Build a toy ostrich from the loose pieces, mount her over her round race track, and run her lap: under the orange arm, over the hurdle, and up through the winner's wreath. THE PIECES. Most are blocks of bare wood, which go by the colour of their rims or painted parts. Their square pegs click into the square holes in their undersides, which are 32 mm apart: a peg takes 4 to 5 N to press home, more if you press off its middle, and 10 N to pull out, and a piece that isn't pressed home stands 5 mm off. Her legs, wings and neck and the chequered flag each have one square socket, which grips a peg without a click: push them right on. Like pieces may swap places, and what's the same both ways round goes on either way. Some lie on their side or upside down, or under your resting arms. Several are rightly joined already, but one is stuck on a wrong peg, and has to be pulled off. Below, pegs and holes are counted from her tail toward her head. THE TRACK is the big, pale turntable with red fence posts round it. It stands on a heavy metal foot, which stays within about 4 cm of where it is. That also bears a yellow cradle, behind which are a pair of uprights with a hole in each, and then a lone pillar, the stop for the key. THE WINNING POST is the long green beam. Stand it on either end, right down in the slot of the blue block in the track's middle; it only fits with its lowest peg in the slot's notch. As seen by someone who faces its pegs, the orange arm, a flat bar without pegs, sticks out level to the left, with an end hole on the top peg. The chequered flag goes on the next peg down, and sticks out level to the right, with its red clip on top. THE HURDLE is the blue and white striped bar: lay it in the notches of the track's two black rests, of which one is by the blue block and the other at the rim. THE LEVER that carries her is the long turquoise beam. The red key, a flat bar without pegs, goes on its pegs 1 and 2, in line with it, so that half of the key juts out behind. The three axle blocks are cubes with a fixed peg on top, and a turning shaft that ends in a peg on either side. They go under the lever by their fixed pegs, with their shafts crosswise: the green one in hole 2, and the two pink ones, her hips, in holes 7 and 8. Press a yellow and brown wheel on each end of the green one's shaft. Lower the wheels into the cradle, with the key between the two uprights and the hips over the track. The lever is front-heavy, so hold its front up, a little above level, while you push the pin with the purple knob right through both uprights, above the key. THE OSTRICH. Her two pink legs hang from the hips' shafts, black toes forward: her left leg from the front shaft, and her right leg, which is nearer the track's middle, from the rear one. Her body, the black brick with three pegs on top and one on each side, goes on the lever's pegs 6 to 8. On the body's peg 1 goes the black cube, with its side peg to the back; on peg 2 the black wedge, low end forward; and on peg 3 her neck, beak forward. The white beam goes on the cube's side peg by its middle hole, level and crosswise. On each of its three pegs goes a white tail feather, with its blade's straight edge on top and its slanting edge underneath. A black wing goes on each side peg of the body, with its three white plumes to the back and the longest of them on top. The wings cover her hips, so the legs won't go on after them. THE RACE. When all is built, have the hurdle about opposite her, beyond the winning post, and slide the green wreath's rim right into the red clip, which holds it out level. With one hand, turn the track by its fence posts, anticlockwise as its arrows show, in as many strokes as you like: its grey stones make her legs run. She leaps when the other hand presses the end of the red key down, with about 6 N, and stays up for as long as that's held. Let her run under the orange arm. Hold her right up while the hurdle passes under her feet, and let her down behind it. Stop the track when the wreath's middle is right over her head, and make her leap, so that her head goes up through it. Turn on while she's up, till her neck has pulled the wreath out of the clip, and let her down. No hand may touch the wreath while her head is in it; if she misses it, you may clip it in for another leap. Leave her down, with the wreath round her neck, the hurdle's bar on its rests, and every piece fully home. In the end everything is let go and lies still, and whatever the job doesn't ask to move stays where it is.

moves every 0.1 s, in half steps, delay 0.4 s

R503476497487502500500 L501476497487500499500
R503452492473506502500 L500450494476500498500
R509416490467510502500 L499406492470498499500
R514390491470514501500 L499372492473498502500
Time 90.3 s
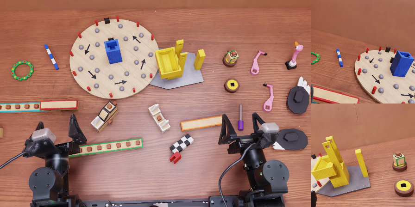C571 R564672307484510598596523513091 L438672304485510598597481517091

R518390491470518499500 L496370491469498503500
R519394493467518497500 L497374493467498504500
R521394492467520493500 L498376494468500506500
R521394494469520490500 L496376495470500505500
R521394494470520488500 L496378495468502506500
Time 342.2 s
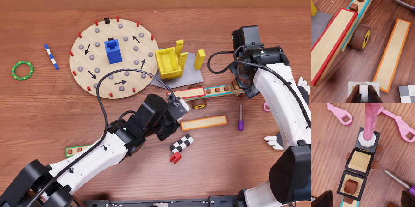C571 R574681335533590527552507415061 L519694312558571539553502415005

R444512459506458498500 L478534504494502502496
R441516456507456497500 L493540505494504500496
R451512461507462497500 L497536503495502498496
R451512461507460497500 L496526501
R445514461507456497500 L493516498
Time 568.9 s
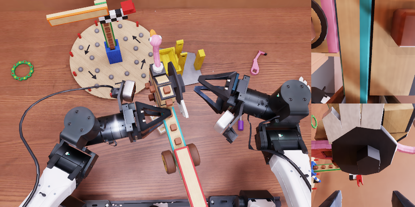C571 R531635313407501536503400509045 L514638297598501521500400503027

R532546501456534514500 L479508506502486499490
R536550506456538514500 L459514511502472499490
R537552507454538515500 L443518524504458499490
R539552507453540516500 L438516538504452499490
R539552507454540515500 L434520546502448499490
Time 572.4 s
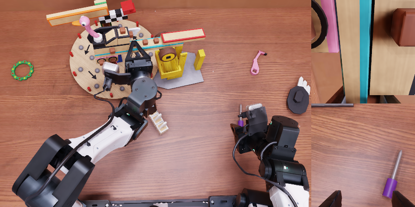C571 R572695304487578561598502518045 L490657354482503598511401505027

R527540498489526493500 L517484511
R524546495489524493500 L517486511
R521542492490522495500 L517486511
R518534491492518495500 L517486511
R513528495496514495500 L517486511
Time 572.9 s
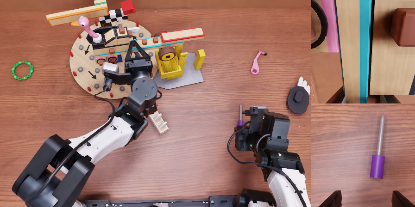C571 R577703304499586551600503498045 L490657354481503598510401505027

R511524500500508496500 L517486511
R509524501501506497500 L515488507
R507524502501506497500 L510492503
R506522500501506497500 L505496502
R507518495499506496500
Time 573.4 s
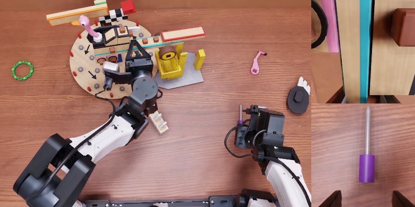C571 R579708305504587548600501490045 L491656355482502598510401504027

R507514491
R507512491 L501496502
R505510492 L501496502
R505510492
R505510492
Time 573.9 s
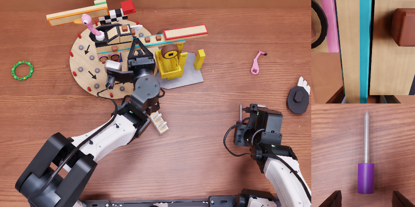C571 R579710306504587549599501489045 L492656355482502598510401504027

R505510492
R505510492
R503508492
R503504497
hold
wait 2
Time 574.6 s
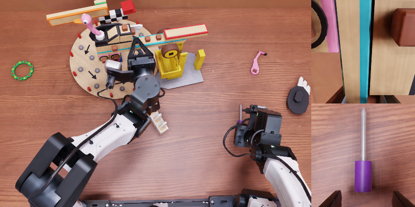C571 R580711305506587548599500488045 L492656356482501598509400503027

R497508508
R493514515498502501500
R492518514494502500500
R496512512494502500500
R501504519
R501500525
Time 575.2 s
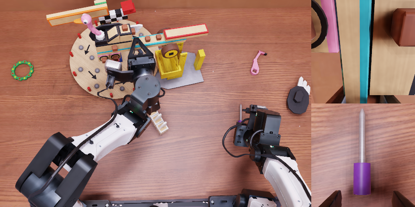C571 R579712307507587549599499488045 L492656356482501598509400503027

R501500525
R501500525
R501500521
R502496516
R501492515
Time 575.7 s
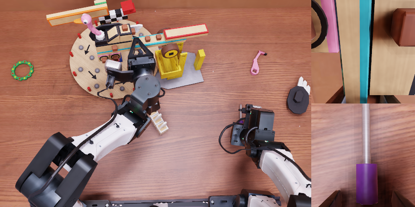C571 R579717307507589545599499487045 L492656356482501598509400503027

R500492513
R500492513
R500492513
R500492513
R500492513
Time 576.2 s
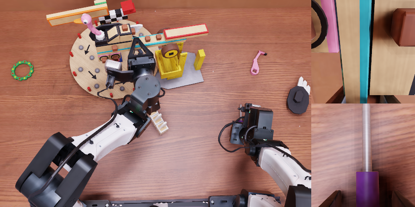C571 R579718308507589545599499487045 L492656356482501598509400503027

R500492511
R501492508
R502494506
R501496504
R501496504
R501496504
R501496504
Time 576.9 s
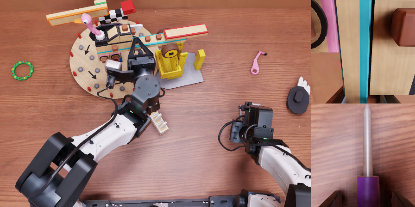C571 R579717310507589546599499487045 L492656356482501598509400503027

R501496504
R501496504
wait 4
R499500498500500500460
R499500498500502500460
R499500498500502500479
R499500498500500500483
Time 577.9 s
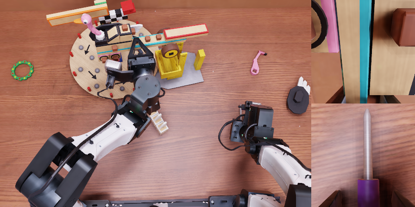C571 R579717310507588546599499487045 L492656356482501598509400503027

R499500498500500500483
R499500498500500500484
hold
hold
hold
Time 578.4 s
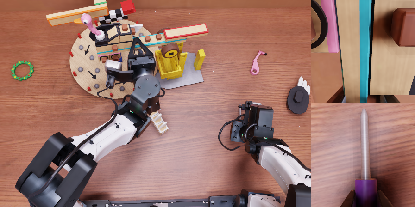C571 R579716310507589545599499487017 L492656356482501598509400503027

hold
R499460509506500500490
R501422519513500500490
R485388540523500510490
R469378554528502524490
R450394553527500537490
R436408552526498546490
R427420549522496552490
R424422548520494554490
R420426549517490558490
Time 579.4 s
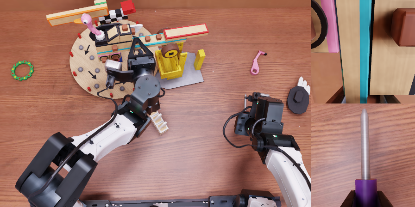C571 R577698316503583556599506485017 L492656356482501598509400503027

R419428552516488558490
R418424554513484557490
R417418553511482558490
R420416549512480555490
R423420544511478551490
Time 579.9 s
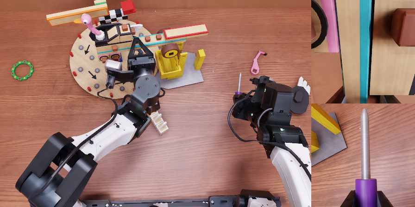C571 R565682328477570568591540490017 L492656356482501598509400503027

R437448526503480542490
R449470513499484532490
R460482507497486525490
R469486503498488518490
R477488502500490513490
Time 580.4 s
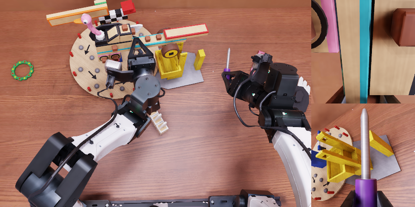C571 R555669338455555571578562501017 L492656356482501598509400503027

R482488503502492510490
R484492502503492507490
R485494501502494506490
R487496500500494504490
R487496499500494504490
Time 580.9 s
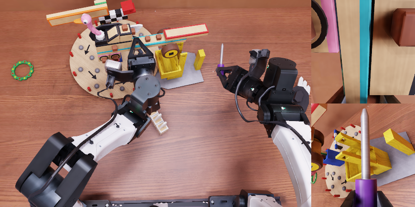C571 R551667339449552568572569502017 L492656356482501598509400503027

R489496500500494504490
R489496500500494504490
R489496500501494504490
R489496500501494504490
R489496500500494504490
R489496500500494504490
R489496500501494504490
R489496500501494504490
R489496500500494504490 L504510499502502499490
R489496500501494504490 L506518500504504499490
R489496500501494504490 L506536498
R489496500501494504490 L503550497495504504490
R489496500501494504490 L500552494492504507490
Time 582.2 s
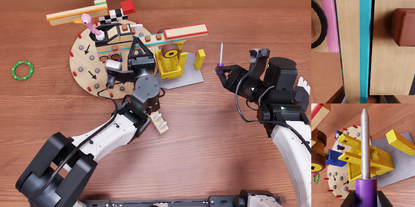C571 R551667339448551569572570502017 L492655356482500598508400502027

R489496500501494504490 L499552492492504507490
R489498500499494503490 L499552492492504507490
R491498499 L499554492492504507490
R496498500 L498554490490504508490
L498550490492504507490
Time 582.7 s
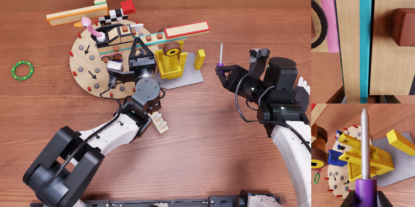C571 R550667339447551568571570503017 L492657357482497598505400498027

L498548490492504507490
L498546490492504507490
L498544490490504508490
L498538490492504507490
L498532490492504507490
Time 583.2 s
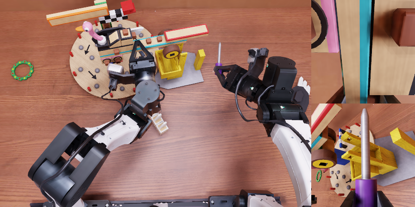C571 R550667339446550567570571504017 L493661357482497598505400498027

L498534490492504507490
L498534490492504507490
L498534490492504507490
L498534490492504507490
L498534490492504507490
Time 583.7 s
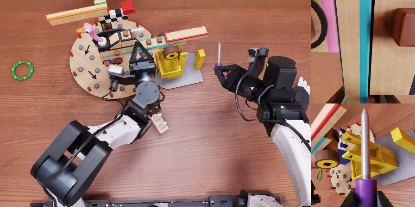C571 R549666339446550567570571504017 L493662357482497598505400498027

L498534490492504507490
L500526494494502507490
L501514497
L501504497
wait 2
L503508497
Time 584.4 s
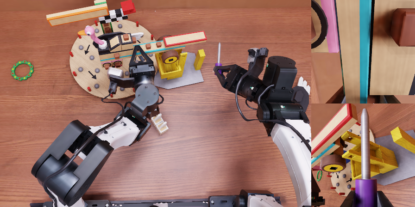C571 R549667339446550567570571504017 L492666356483499599507400501027

L507514495499502503490
L507524497
L507530497
L505522496
L503520497
L505516496
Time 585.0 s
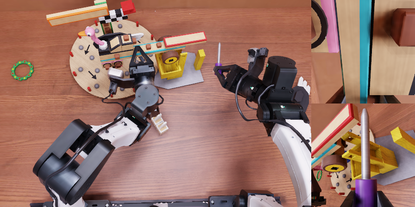C571 R549667339446550567570571504017 L492667356483499599507400500027

L506518498
L503522497
L503522497
L503518497
L503514497
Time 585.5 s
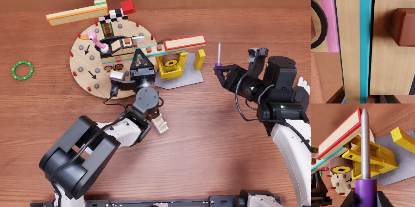C571 R549667339446550567570571504017 L493671355483499599507400500027

L503508497
L503504497
L504502499
L503504497
L504502499
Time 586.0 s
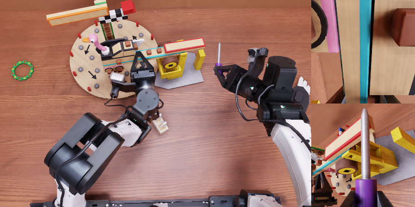C571 R549667339446550567570571504017 L493674355483500599508400501027

L504502499
L504502499
L504502499
L504502499
L504502499
L504502499
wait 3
L503510501
L505518502
L505524502
L503524501
L503512501
L500510500
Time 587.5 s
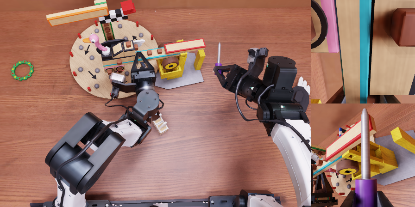C571 R549667339446550567570571504017 L493676355484500599509400501027

L500512500
L500518500
L500520500
L500520500
L500514500
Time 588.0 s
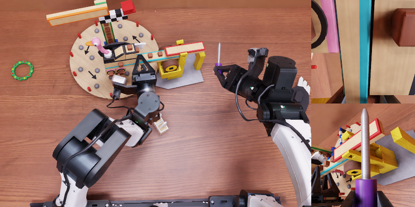C571 R549667339446550567570571504017 L493679355484499599508400501027

L500510500
L500506500
L500506500
L500506500
L500506500
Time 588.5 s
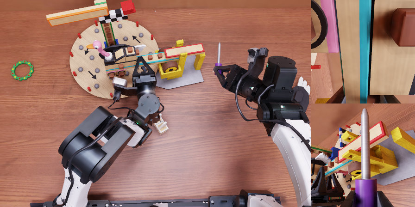C571 R549667339446550567570571504017 L493681355484499599508400500027

L500506500
L500506500
L500506500
L500506500
L500506500
L500506500
L500506500
L500504500
R489504493500498487490 L502502499498502505490
R479506484497498475490 L502500499497502508490
R471516481496496461490 L502500499497502508490
R477516485499496451490 L502500499498502507490
R485516489501496446490 L502500499498502507490
R491518493502494444490 L502500499497502508490
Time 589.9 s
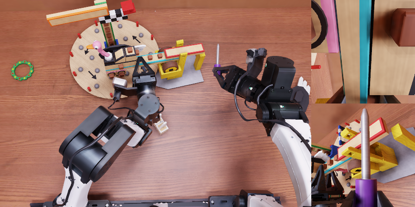C571 R545669336446557562574567503017 L493681355484499599508400500027

R493522494504494443490 L502500499497502508490
R493526494504492443490 L502500499498502507490
R495524493504490443490 L502500499498502507490
R496522495507490444490 L502500499497502508490
R505512502508494459490 L502500499497502508490
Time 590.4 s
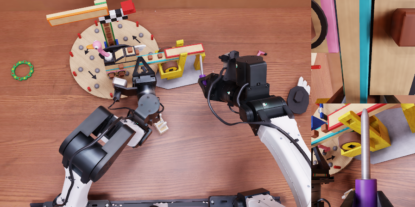C571 R537673330460574554590542510017 L493681355484499599508400500027

R508512503507496461490 L502500499498502507490
R507512506506496464490 L502500499498502507490
R500512504504492464490 L502500499497502508490
R504510511503496473490 L502500499497502508490
R509506518503500480490 L502500499498502507490
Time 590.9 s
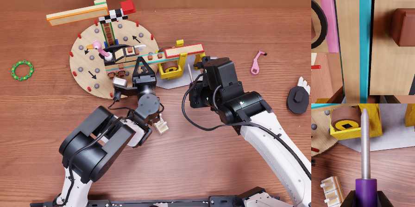C571 R534676328475582551597518519017 L493681355484499599508400500027

R510504520501502485490 L502500499498502507490
R507506519500502487490 L502500499497502508490
R504504518500500489490 L502500499497502508490
R506504511501502491490 L502500499498502507490
R508502505502502493490 L502500499498502507490
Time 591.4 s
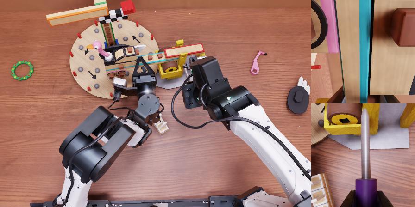C571 R532678329484585549597505524017 L493681355484499599508400500027

R510500503502502493490 L502500499498502507490
R508500503502502493490 L502500499497502508490
R508500505502504495490 L502500499497502508490
R508502505502504495490 L502500499498502505490
R508502503502504495490 L502500499498502505490
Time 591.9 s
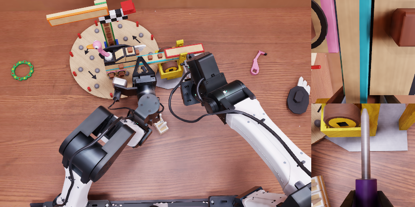C571 R532679331485586548597503525017 L493681355484499599508400500027

R508502503502504495490 L502500499498502507490
R508502503502504495490 L502500499498502507490
R508502503502504495490 L502500499497502508490
R508502503 L502500499498502505490
R508502503 L502500499498502505490
R505502502 L502500499498502505490
R503502501 L502500499498502505490
L502500499498502505490
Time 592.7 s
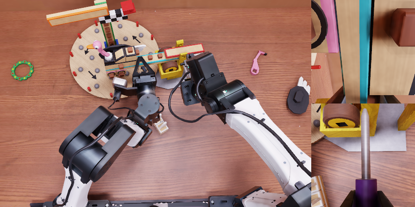C571 R532679331487586549597501524017 L493681355484499599508400500027

L502500499498502505490
L502500499498502505490
R500502504 L502500499498502505490
R499502509 L502500499498502505490
R497500516
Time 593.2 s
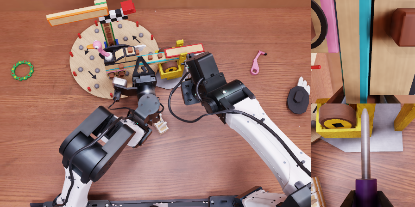C571 R533679331488586549597500524017 L493681355484499599508400500027

R496496518
R497494520
R499494520
R500494517
R500494513
R501494508
R500492506
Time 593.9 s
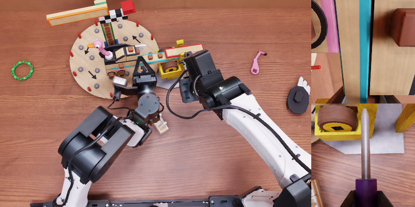C571 R532680334489587549597499524017 L494681355484499599510401501027

R501494508
R501494508
R503494507
R503494507
R500494506
R500494506
R503494507
R503494507
R503494507
R504490509
R505486513
R504490511
R504498505
R507502502
R507502502
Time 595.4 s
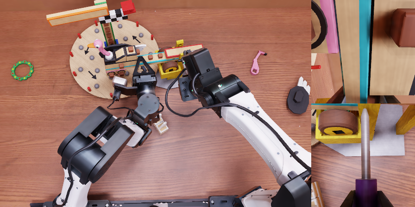C571 R531679335488586549597500524017 L494681355485499599510401501027

R507502502
R507502502
R507502502
R506502500
R506502500
R504502500
R504502500
R504502500
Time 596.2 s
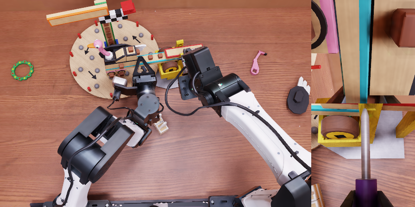C571 R531679335488586550597500524017 L494681355485499599510401501027

R504502500
R504502500
R504502500
R504502500
R504502500
R504502500
R507502502
R512502504500504500490
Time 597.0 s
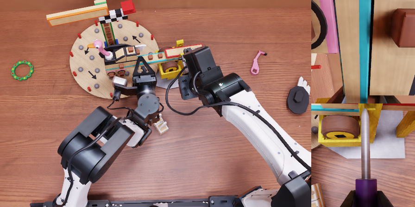C571 R531679335487586549597500525017 L494681355485499599510401501027

R512502504
R510502503
R510502503
R510500503
R510502503
R510502503
R510502503
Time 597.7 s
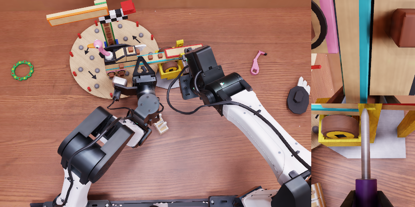C571 R531679335486586549597501525017 L494681355485499599510401501027

R510502503
R510502503
R510500503
R510500503
R507500502
R507500502
R507500502
R507500502
R507500502
R507500502
R505500502
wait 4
R501496502
